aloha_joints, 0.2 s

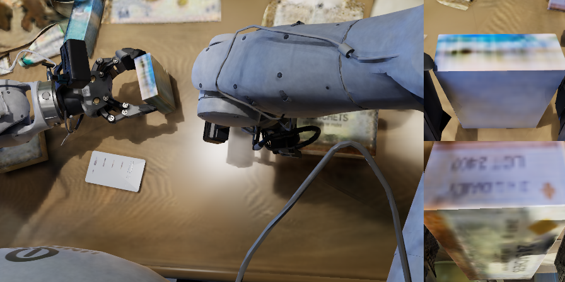R joints 3 -71 -40 -92 -14 -3 66, 331 -159 38, -2 -26 -97, 100 -9 0, 90. L joints 36 -53 11 -59 52 -24 49, 402 90 80, 26 -95 -17, -96 -26 -1, 83. Camera 146 -200 851, 19 22 -96, 4 -98 -21
[0.635, -0.921, 0.188, -1.032, 0.910, -0.422, 0.862, 0.69, 0.053, -1.234, -0.698, -1.608, -0.236, -0.059, 1.157, 0.75]

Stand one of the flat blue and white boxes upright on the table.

[0.635, -0.921, 0.188, -1.032, 0.911, -0.422, 0.863, 0.65, 0.040, -1.241, -0.701, -1.591, -0.237, -0.067, 1.150, 0.66]
